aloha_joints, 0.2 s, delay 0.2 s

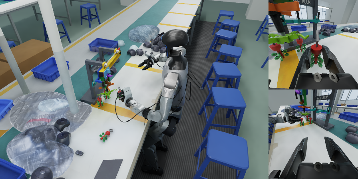R joints 8 -70 16 6 63 -27 51, 254 -209 129, 60 78 -19, 79 -61 -1, 44. L joints -11 40 -29 -1 -33 -13 -10, 329 68 89, 79 -62 -2, -62 -79 -1, 25. Camera -34 966 893, 22 -75 -63, -96 -28 0
[-0.193, 0.691, -0.512, -0.018, -0.571, -0.229, -0.177, 0.31, 0.137, -1.217, 0.282, 0.099, 1.108, -0.466, 0.897, 0.53]

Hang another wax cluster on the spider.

[-0.223, 0.691, -0.487, 0.044, -0.607, -0.253, -0.232, 0.00, 0.137, -1.217, 0.282, 0.099, 1.108, -0.466, 0.897, 0.54]
